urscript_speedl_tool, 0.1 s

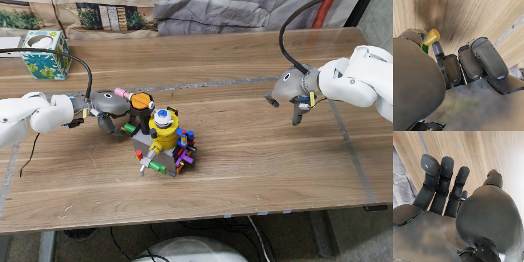R 233 668 493, -4 99 -13, -48 10 87, 59, tips -67 129 239, -68 201 238, -92 134 186, -105 129 163, -107 127 139. L -215 839 552, 1 100 0, 45 -1 89, 13, tips -68 149 217, -67 174 217, -36 153 135, -15 153 131, 1 157 123. Camera 876, 0 84 55, 100 0 0

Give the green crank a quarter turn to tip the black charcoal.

speedl(in_tool([0.000, 0.000, 0.000, 0.00, 0.00, 0.00]), a=5) # right
rq_move(93) # right
set_thumb([0.000, 0.000, 0.000]) # right
set_index([0.000, 0.000, 0.000]) # right
set_middle([0.000, 0.000, 0.000]) # right
set_ring([0.000, 0.000, 0.000]) # right
set_little([0.000, 0.000, 0.000]) # right
speedl(in_tool([-0.016, -0.001, 0.002, 0.02, -0.01, 0.02]), a=5) # left
rq_move(255) # left
set_thumb([0.000, 0.000, 0.000]) # left
set_index([0.000, 0.000, 0.000]) # left
set_middle([0.000, 0.000, 0.000]) # left
set_ring([0.000, 0.000, 0.000]) # left
set_little([0.000, 0.000, 0.000]) # left
